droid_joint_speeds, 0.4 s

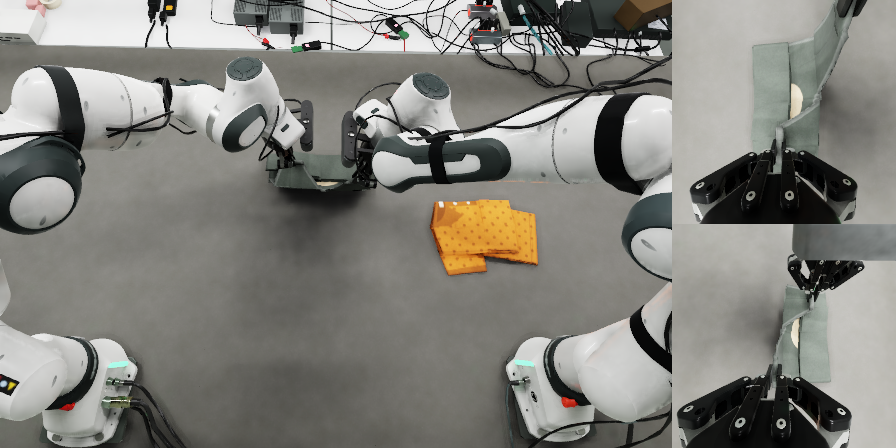R joints 28 19 13 -121 15 150 -60, 445 -78 142, 1 29 -96, 100 0 1, 11. L joints -23 34 -15 -105 2 145 52, 527 95 83, 2 -18 -98, -100 -2 -1, 12. Camera -49 4 1023, 39 -3 -92, -1 -100 3

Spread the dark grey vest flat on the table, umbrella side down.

[-0.07, 0.25, -0.06, 0.44, -0.06, -0.22, -0.07, 1.00, 0.02, 0.30, 0.04, 0.60, 0.04, -0.32, 0.08, 1.00]
